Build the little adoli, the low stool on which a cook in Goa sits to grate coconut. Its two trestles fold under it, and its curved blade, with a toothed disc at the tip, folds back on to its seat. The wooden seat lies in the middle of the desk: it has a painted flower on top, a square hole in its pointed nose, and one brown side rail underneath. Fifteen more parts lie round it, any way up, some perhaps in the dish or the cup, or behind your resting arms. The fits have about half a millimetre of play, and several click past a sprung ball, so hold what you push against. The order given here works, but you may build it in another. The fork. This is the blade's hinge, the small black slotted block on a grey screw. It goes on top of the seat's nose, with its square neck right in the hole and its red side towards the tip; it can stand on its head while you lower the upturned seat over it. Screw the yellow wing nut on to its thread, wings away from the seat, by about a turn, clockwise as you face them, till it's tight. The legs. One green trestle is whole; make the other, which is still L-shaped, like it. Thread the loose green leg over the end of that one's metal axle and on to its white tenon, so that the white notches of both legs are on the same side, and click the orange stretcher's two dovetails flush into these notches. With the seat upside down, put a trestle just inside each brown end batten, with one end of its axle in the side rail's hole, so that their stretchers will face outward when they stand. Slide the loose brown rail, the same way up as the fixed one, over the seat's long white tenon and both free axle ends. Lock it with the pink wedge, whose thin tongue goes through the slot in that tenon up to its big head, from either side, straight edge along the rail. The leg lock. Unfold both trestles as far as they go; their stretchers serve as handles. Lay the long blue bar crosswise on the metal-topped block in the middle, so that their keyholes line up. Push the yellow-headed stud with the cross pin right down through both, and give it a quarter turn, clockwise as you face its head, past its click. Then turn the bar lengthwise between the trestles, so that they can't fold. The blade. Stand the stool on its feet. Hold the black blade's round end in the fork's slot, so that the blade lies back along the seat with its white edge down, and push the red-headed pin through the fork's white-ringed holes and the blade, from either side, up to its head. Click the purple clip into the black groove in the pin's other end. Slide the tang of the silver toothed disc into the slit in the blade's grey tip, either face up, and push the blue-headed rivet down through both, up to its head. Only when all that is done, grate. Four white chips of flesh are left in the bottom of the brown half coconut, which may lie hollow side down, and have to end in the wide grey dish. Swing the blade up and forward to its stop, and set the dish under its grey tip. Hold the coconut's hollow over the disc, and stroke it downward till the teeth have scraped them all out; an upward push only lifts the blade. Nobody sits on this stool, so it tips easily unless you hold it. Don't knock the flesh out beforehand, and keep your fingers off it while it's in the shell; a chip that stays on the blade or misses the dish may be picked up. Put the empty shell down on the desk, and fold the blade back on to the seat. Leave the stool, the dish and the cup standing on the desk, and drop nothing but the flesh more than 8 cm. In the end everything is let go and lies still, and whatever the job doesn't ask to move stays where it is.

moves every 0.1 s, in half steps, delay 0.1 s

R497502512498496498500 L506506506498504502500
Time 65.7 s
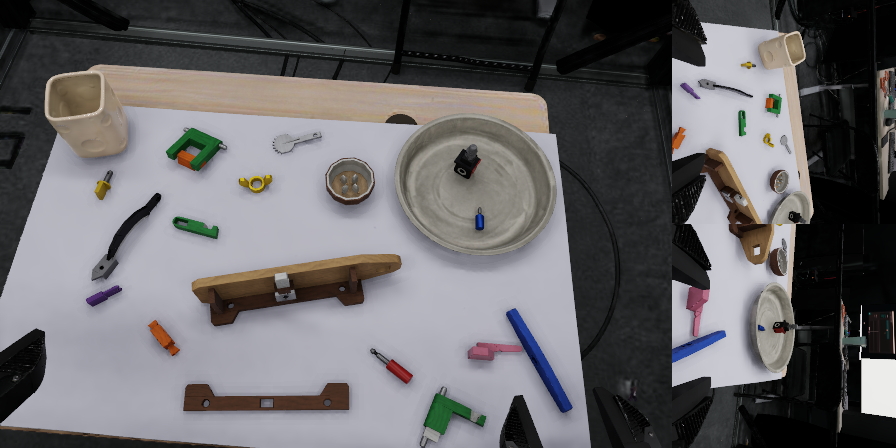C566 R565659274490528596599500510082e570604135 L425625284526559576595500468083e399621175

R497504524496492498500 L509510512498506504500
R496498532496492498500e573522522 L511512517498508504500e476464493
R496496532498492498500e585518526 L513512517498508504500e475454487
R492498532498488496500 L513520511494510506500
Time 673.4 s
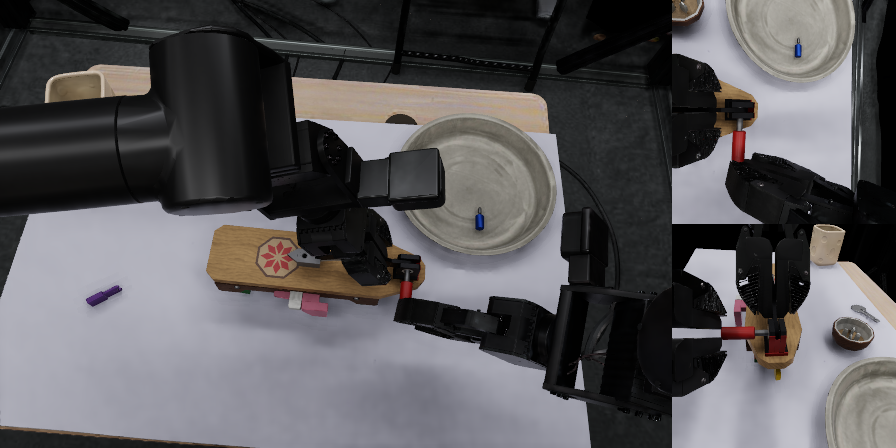C566 R523656290432566531568573493008e582529260 L516656306542591498493501400005e419580282

R501500512
R501500514
R503500516
R503498518 L500502496
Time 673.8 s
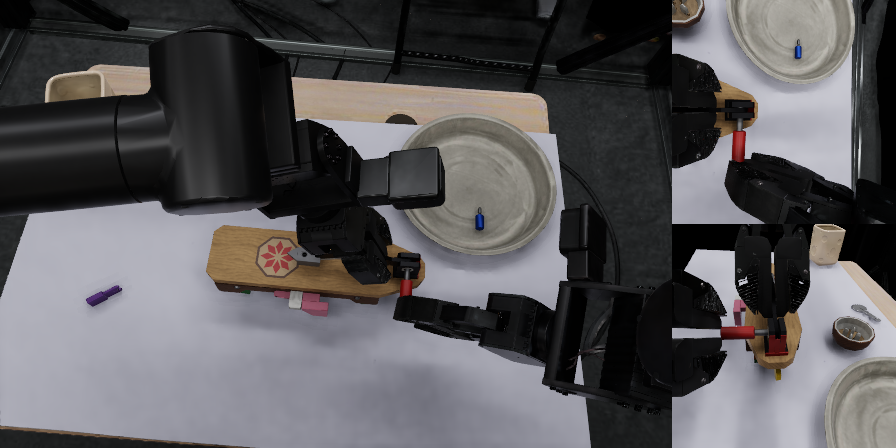C566 R522656291431566530567573493008e582529260 L516656307542591498493501400005e418580282

R503498520 L500502496
R503498522 L500500494
R500500500500500500500 L500502494
R500500500 L500502492
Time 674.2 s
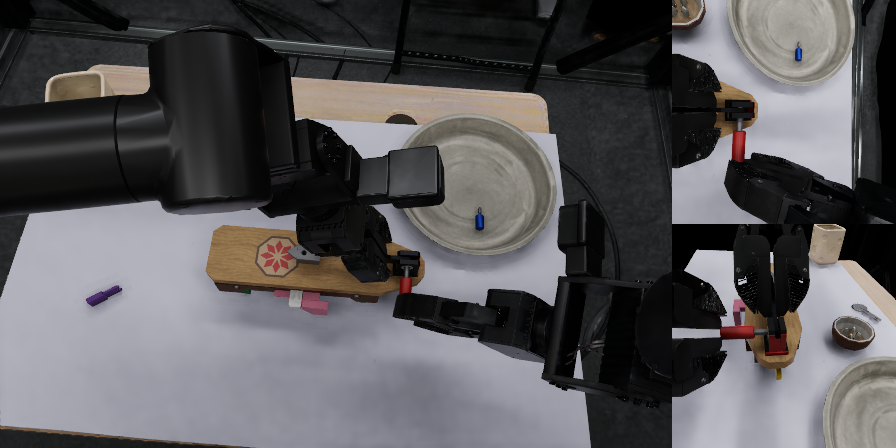C566 R522656292431566530567573492008e581530260 L516656307542591499494502400005e418580282

L500500492
L500500494
R500500504 L500502494
R500500504 L500502494
R502500504502500500492 L500502494
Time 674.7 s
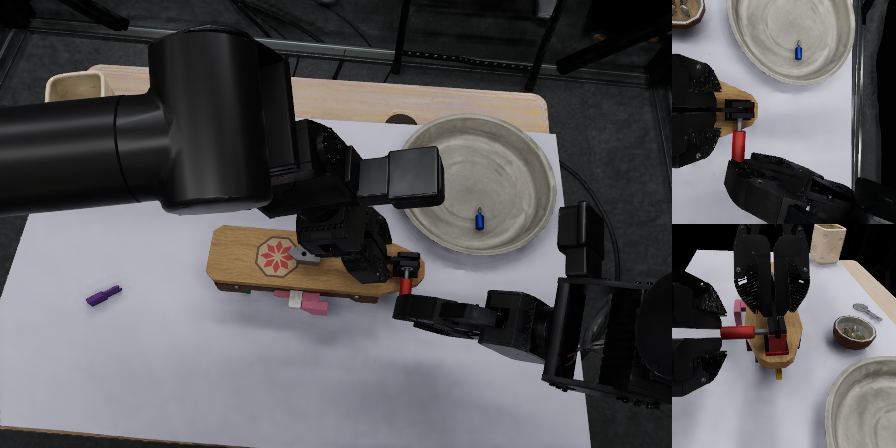C566 R522656291431566529567573492008e581530260 L516656307542591498494501400005e418580282

R502500506502500500492 L500502494
R502500506 L500502494
R502500506 L500504494
R502500506 L500504496
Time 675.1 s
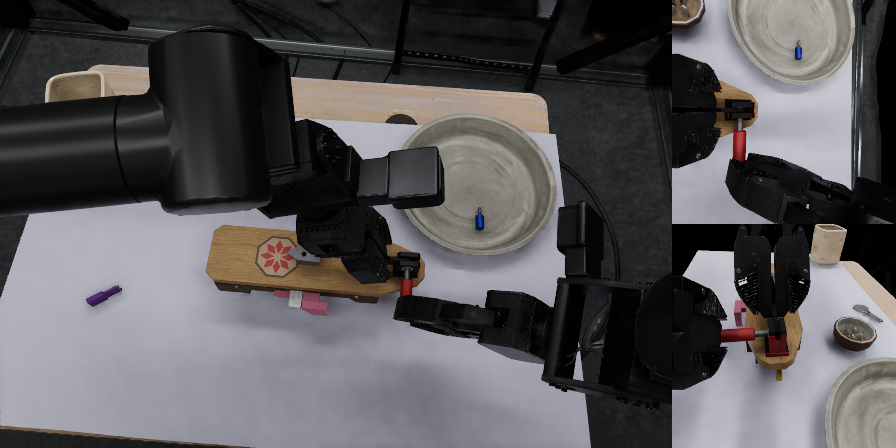C566 R522656291431566529567574492000e581530260 L516656307542591498494501400005e418580282

R502500508 L498502496
R504500508 L498502496
R504500508 L498500496
R504500508 L500500496
R504500508 L500500496
R504500508 L500500496
R503500510 L502500494
R503500510 L502502494
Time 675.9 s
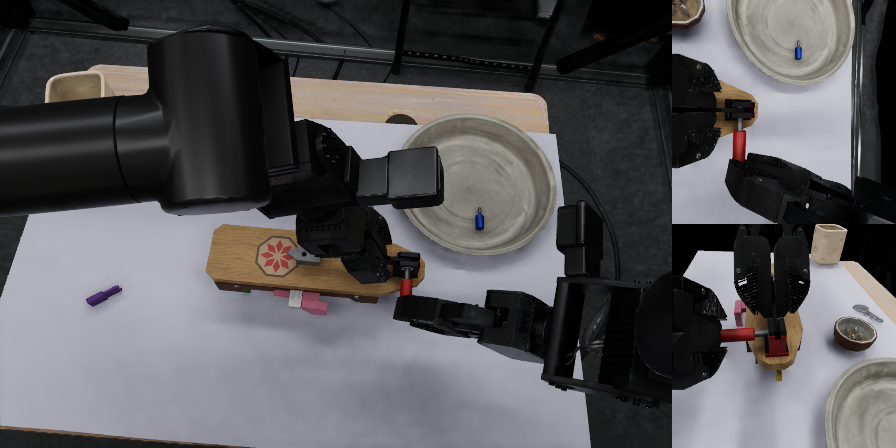C566 R522656291431566529567574492000e581530260 L516656307542591498494501400005e418580282

R503500510 L502502496
R503500510 L502502494
R503498510 L502502494
R503498510 L500502494
R503498512 L500502494
R503498512 L500502494
R503498512 L500502494
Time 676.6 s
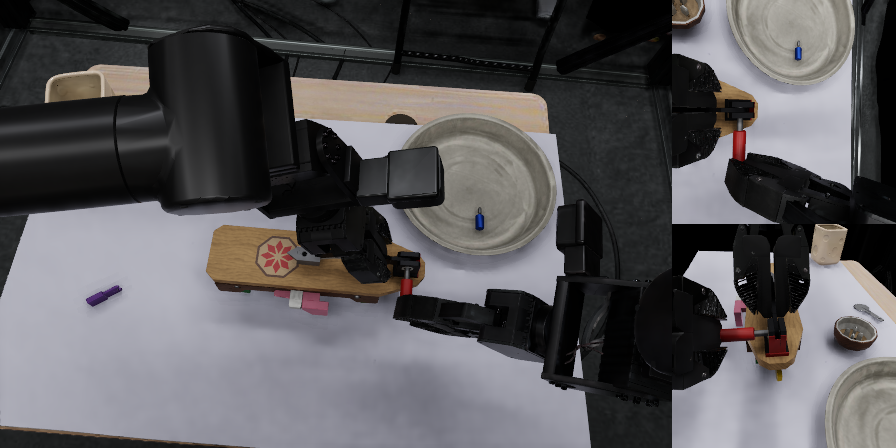C566 R522657291431566529567574492000e581530260 L516656307542591499494501400005e418580282

R503498512 L500502494
R503498512 L500502494
R503498512 L500502494
R503498512 L500502494
R503498512 L500502494
R503498512 L500502494
R503498512 L500502494
R503498512 L500502494
R503498512 L500502494
R503496512 L500502494
R503496512 L500502494
R503494512 L500502494
R501494512 L500502494
R501494512 L500502494
hold
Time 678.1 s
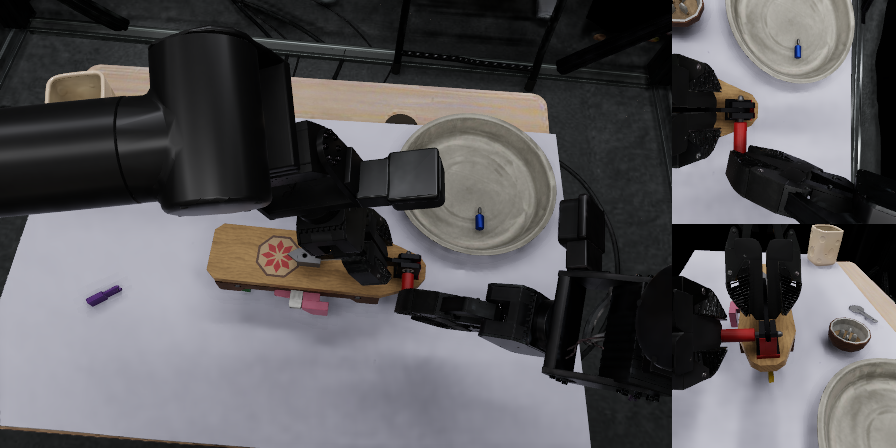C566 R522656293431566530567573493000e581529260 L516656306542591498493501400005e418580282

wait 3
R500500500
R500500502
R502500504
R502500506
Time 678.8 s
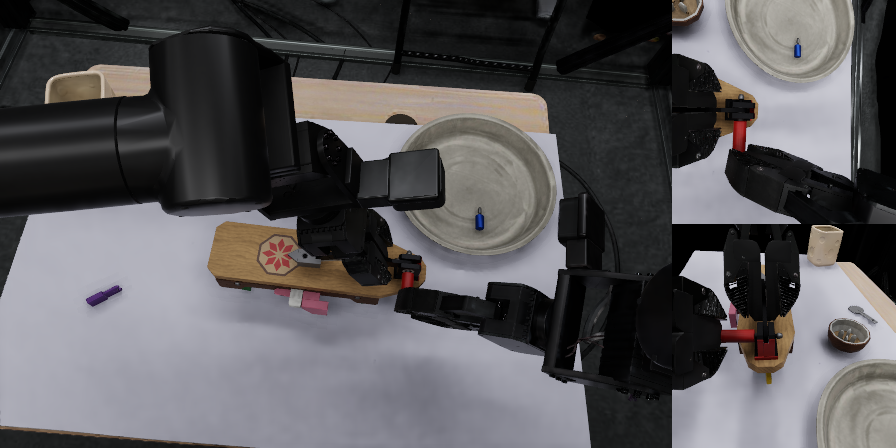C566 R522656293431566530567574493000e581529260 L517656306542591498493501400005e418580282

R502500508
R502502508
R502502506
R502502504
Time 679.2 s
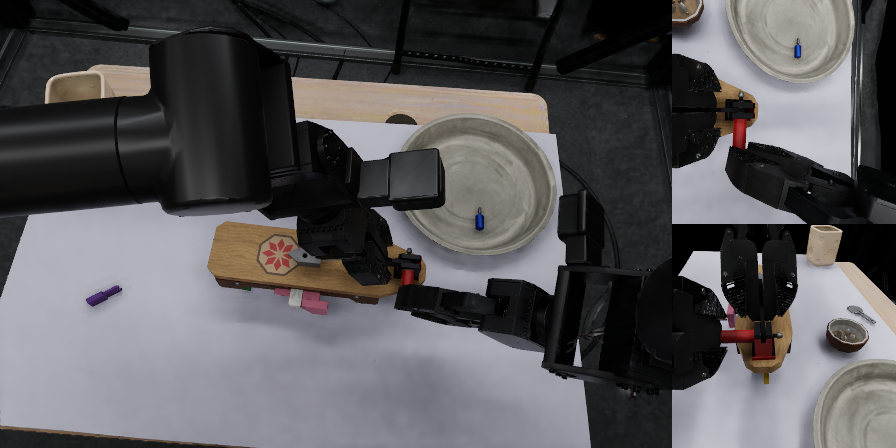C566 R522656294431566530567574493000e581529260 L517656306542591498493501400005e418580282

R502500504
R500500504
R500500504
R502500504
R502500504
R502500504
R502500504
R502500504
hold
R502500500
R500500496
R500500494
R501500490
R499500488
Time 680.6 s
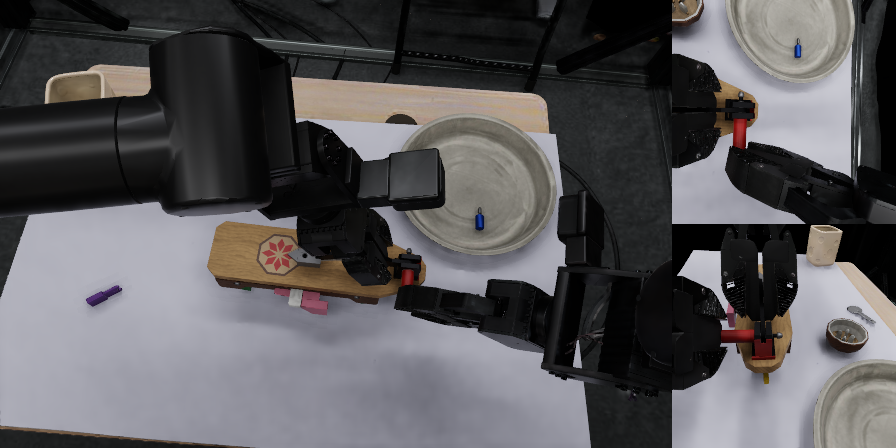C566 R523656294431566531568573493000e581529260 L517656306542591498493501400005e418580282

R499500488
R497500486 L500500500500502500514
R497502486 L500500500500502500512
R497502484 L500498504502500500509
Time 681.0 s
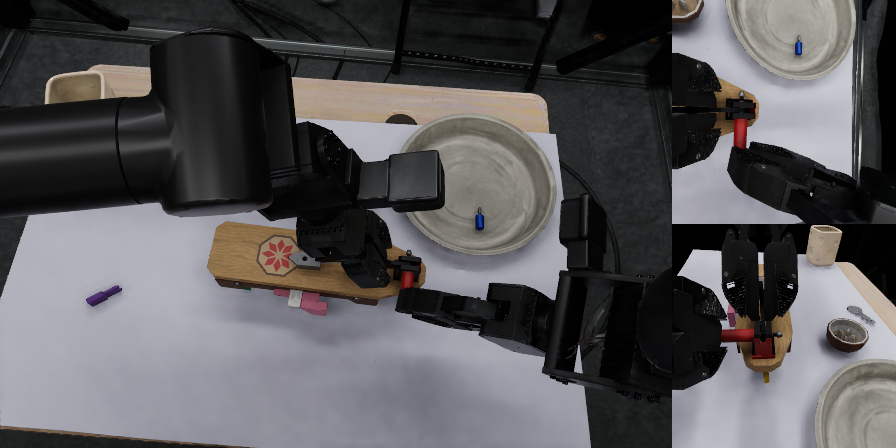C566 R523656293432566531568573493000e582529260 L516656305542591497493500400009e418580282

R497502484 L504494508
R497502482 L503494510
R497500484 L503492510
R497500486 L503492510
